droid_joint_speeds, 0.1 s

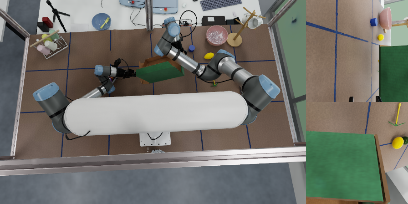R joints 53 -23 79 -176 128 14, 446 -219 356, -69 -30 -66, 5 -93 37, 10. L joints -41 -114 -79 -188 -125 -104, 442 138 187, 3 -88 -48, 2 -48 88, 38. Camera -148 13 1628, 24 0 -97, -5 -100 -1

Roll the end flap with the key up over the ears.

[0.00, 0.00, 0.00, 0.00, 0.00, 0.00, 1.00, 0.08, -0.18, 0.38, -0.38, 0.10, -0.06, 0.57]
